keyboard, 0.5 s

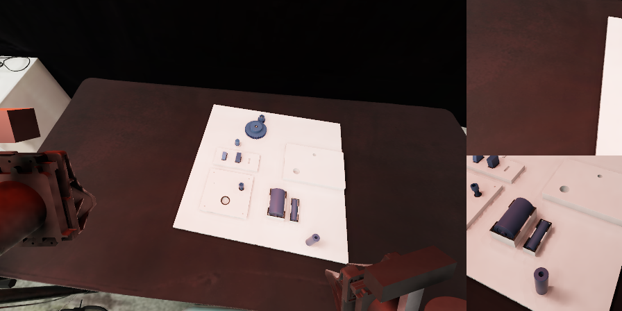R 193 449 34, -21 59 78, 97 0 25, 39. L -215 315 112, -2 67 74, 100 1 2, 23. Camera 528, 1 85 53, 100 -1 0

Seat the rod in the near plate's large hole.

R> f5 k1 l1 x1
